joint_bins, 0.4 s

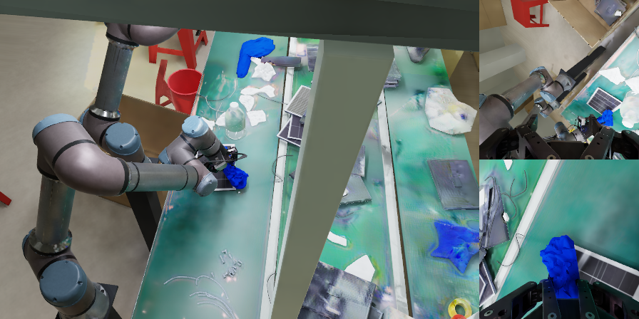R joints 137 -63 106 -153 -97 -74, 381 289 84, 32 19 -93, -80 -46 -37, 33. L joints 149 -56 43 -20 -101 123, 164 701 398, -26 -81 -53, 73 19 -65, 87. Camera 543 -616 1320, -8 61 -79, 99 13 0

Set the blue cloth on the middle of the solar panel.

129 129 128 127 128 129 1 128 128 128 128 128 128 255
